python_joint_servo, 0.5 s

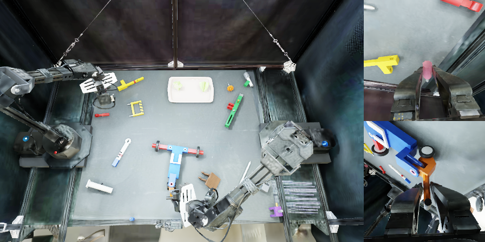R joints 40 34 -7 -50 66 -129, -213 18 78, 48 51 -72, -81 -5 -58, 11. L joints 54 -4 45 17 45 108, 266 339 55, 18 10 -98, -42 91 2, 15. Camera -319 -5 974, 41 -2 -91, -2 -100 2
right.servo_j([0.694, 0.597, -0.116, -0.865, 1.154, -2.246])
right.gripper.move(0.011)
left.servo_j([0.948, -0.062, 0.779, 0.291, 0.778, 1.880])
left.gripper.move(0.015)

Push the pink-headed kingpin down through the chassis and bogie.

right.gripper.move(0.000)
left.servo_j([0.817, -0.070, 0.711, 0.062, 0.990, 1.981])
left.gripper.move(0.000)
